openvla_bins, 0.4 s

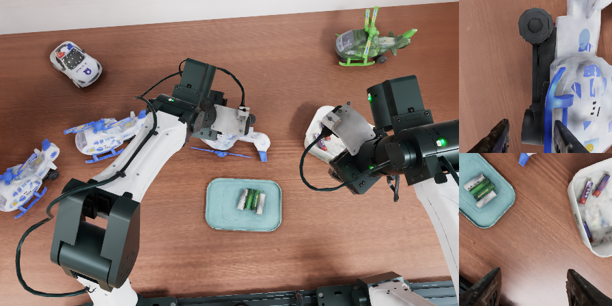R 205 21 684, -21 12 97, 76 -61 24, 45. L -23 -88 866, 33 -9 94, -15 98 14, 29. Camera 900, 0 -32 -95

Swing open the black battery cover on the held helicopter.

128 128 128 128 128 128 122 128 128 128 128 129 128 76
